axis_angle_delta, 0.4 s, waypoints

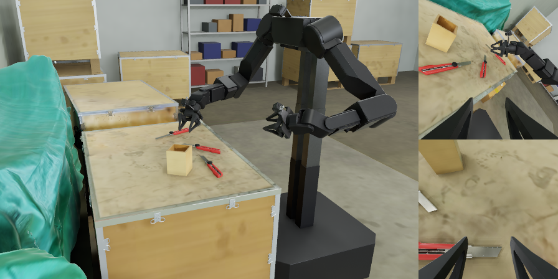R 607 -95 88, 55 50 -67, 67 -74 -1, 52. L 397 303 209, 51 -82 -26, -54 -54 64, 40. Base. Camera 1047 1470 628, -32 -88 -34, -94 34 0

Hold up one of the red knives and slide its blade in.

right position: -4.6 -14.9 -2.0; rotation: -0.12 0.16 -0.98 10.1; gripper: 5.2
left position: 0.0 0.0 0.0; gripper: 4.0
base: 0.0 0.0 0.0
